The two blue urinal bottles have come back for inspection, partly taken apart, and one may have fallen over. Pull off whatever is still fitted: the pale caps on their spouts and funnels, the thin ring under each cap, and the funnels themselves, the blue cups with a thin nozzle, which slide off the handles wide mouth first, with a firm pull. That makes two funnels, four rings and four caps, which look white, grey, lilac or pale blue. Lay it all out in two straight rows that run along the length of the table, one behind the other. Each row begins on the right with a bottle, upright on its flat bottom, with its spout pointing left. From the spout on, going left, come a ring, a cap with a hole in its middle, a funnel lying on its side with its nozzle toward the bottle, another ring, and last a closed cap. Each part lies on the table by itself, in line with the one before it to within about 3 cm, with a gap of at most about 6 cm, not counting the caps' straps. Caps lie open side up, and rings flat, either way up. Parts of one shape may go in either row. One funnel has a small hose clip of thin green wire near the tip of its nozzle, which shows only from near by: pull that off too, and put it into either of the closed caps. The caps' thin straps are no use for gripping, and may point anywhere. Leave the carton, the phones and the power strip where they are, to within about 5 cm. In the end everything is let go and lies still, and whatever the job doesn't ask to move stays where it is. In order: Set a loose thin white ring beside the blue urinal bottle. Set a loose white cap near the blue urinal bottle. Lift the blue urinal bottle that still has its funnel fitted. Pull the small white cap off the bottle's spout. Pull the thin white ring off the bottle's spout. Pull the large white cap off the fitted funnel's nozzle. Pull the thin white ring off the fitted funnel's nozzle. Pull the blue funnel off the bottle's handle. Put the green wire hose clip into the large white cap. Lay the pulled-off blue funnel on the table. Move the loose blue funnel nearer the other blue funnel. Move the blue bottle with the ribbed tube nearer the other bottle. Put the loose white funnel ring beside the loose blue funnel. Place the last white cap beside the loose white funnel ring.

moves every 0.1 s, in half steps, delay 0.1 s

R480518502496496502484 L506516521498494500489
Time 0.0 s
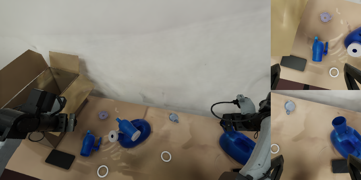C546 R606640331499589546600501501098 L423635330500586551600500500098

R459534505492492503484 L513534541496488498489
R427564504483486507491 L526564574494476498494
R403574504482484505500 L532586599494468500500
R392580499480484502500 L537596615496460500500
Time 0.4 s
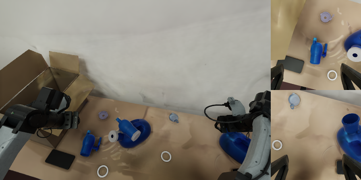C546 R596650332491593536599506510083 L427644338497589546600500507088

R392584497480484500500 L537598621500456498500
R396586496480486496500 L537596621504452498500
R398590496480488494500 L537596617508452501500
R398590492483488491500 L537596615510452501500
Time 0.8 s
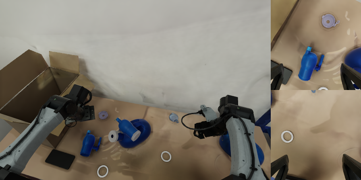C546 R578665331486596522597509521083 L433661353489591540597501523088

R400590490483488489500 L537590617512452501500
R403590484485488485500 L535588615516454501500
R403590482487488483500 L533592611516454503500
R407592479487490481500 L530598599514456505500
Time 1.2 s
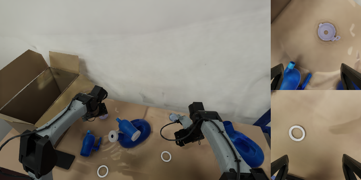C546 R559681328488599509594508534083 L441680370480591537590502543088

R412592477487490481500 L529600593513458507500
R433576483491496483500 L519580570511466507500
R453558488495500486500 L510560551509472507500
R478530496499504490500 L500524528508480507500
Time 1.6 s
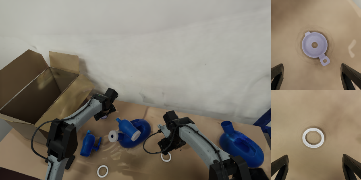C546 R543695324495600500589504544083 L447698384473589536582502558088

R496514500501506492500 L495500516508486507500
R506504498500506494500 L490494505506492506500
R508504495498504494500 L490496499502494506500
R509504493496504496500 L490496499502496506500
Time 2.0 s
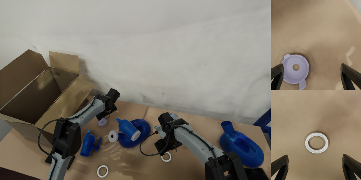C546 R541697325498600502590501543083 L448700387471588537578499562088

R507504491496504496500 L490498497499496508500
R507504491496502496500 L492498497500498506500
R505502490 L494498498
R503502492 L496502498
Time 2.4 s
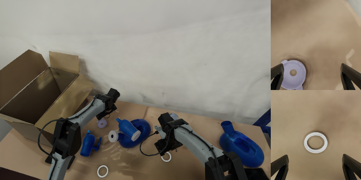C546 R541697324499600502591500542083 L447699387469587538577500564088

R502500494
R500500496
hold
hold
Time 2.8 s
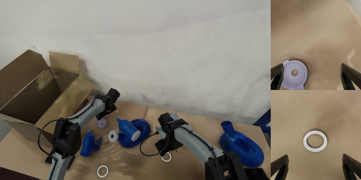C546 R542697324500600501591500542083 L446699387468587538577501564088

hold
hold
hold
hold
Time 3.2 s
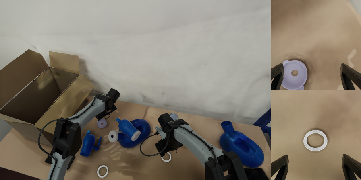C546 R542698323500600500591500542083 L446699387468587537577501564088

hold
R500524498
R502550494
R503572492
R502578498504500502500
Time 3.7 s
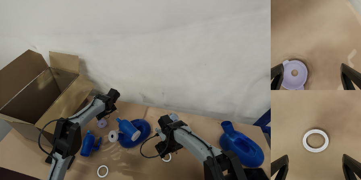C546 R543704320501600497591500542083 L446699387468587537577501564088

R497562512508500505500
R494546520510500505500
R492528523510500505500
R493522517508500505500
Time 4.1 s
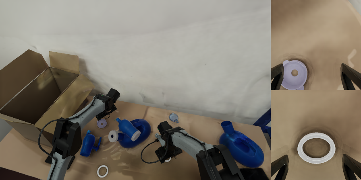C546 R543712319501600497591500542083 L446699387468587537577501564088

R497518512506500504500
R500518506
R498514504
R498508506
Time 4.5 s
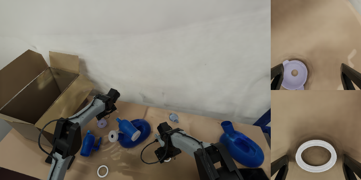C546 R543714320501600498591500542083 L446699387468587537577501564088

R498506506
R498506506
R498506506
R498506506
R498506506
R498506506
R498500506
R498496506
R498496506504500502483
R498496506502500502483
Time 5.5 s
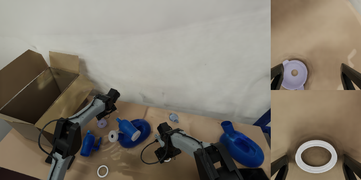C546 R543715320501600498591500542079 L446699387468587537577501564088

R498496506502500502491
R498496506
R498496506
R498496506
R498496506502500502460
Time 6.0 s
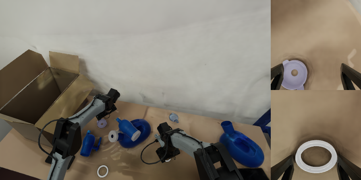C546 R543715320501600498591500542067 L446699387468587537577501564088

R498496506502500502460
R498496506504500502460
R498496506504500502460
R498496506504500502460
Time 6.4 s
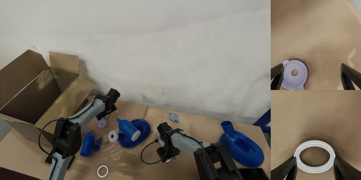C546 R543715320501600498591500542056 L446699387468587537577501564088

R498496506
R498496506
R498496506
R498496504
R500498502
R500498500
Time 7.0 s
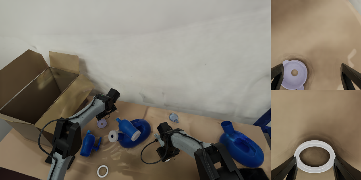C546 R543714321500600500591500542056 L446699387468587537577501564088

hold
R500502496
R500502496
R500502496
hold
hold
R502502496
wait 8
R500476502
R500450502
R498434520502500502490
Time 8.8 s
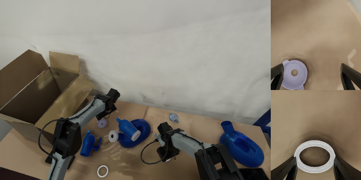C546 R543713320500600499591501542056 L446699387468587537577501564088

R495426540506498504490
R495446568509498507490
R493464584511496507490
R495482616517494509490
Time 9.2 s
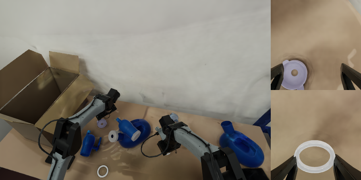C546 R542703328497600505591501542056 L446699387468587537577501564088

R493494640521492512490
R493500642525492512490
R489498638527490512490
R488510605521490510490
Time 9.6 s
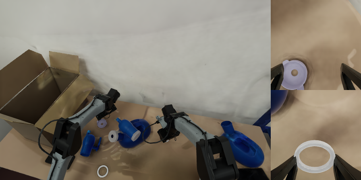C546 R543702346492599513590501543056 L446699387468587537577501564088

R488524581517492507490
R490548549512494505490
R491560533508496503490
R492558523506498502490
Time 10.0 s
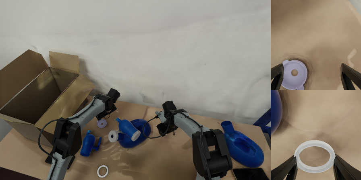C546 R543706356489597520589501546056 L446699387468587537577501564088

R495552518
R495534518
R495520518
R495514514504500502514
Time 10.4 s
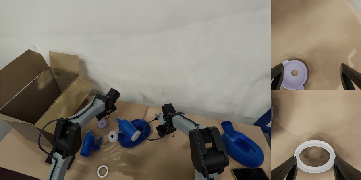C546 R542711357489597521589501546056 L446699387468587537577501564088

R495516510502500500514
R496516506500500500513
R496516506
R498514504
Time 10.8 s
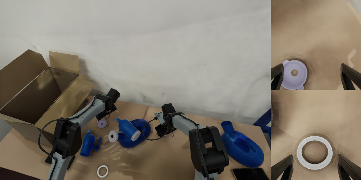C546 R542712358488597522589500546069 L446699387468587537577501564088

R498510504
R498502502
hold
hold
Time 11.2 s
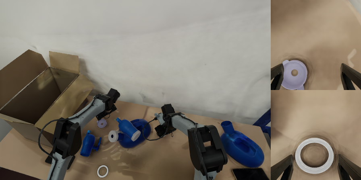C546 R542713358488597521589500546069 L446699387468587537577501564088

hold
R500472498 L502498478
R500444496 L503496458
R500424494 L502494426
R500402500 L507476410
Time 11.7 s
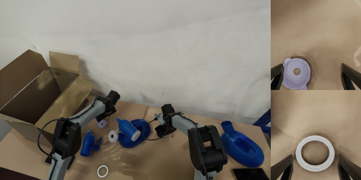C546 R542712357489597519589501546069 L446703382467588534578504563088

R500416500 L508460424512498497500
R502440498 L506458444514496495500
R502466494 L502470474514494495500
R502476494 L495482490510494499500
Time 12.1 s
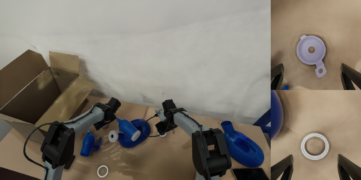C546 R542704357489597520589501546069 L448700369469588536579503562088

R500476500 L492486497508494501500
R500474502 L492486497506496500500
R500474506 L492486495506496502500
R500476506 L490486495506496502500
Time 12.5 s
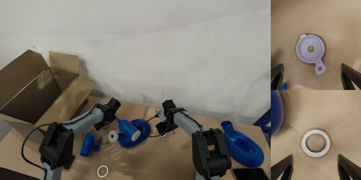C546 R542702357489597520589501546069 L448700370469588536578502563088

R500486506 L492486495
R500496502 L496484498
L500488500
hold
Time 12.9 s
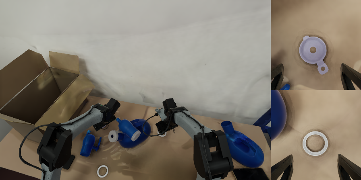C546 R542700357488597522589500546069 L447698369468587538577500564088

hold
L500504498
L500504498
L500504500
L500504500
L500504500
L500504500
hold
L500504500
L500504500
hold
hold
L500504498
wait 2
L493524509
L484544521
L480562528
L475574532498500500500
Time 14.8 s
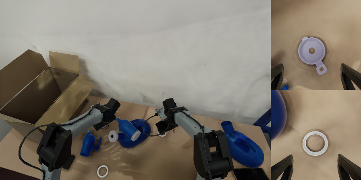C546 R542700357488597522589500546069 L446701371468586539577500564088

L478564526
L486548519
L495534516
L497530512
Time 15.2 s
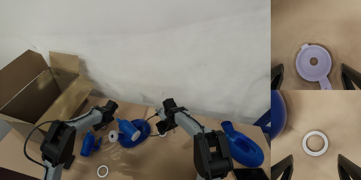C546 R542700357488597521589500546069 L443708374467586539577501564088

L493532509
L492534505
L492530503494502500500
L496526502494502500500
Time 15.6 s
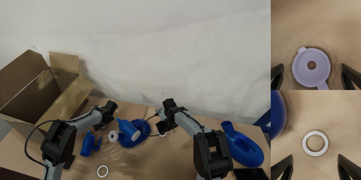C546 R542700357488597521589500546069 L442709375467586539577500564088

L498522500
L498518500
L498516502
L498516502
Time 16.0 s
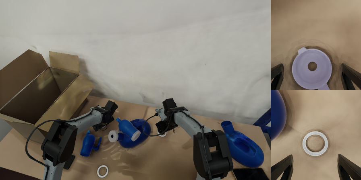C546 R542700357488597521589500546069 L442710374467586539577501564088

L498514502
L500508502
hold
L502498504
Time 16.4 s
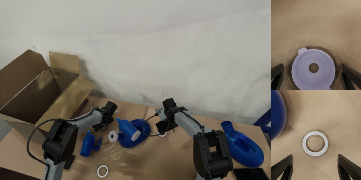C546 R542700357488597521589500546069 L442713374467587537577502563088

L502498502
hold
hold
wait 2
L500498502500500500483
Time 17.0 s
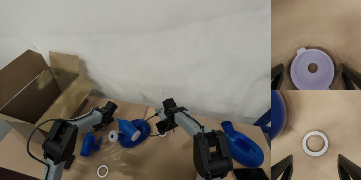C546 R542700357488597521589500546069 L442713374468587537577502563088

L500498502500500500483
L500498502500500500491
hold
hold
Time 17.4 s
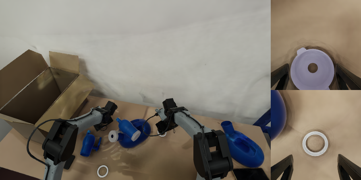C546 R542700357488597521589500546069 L442713375468587537577502563071

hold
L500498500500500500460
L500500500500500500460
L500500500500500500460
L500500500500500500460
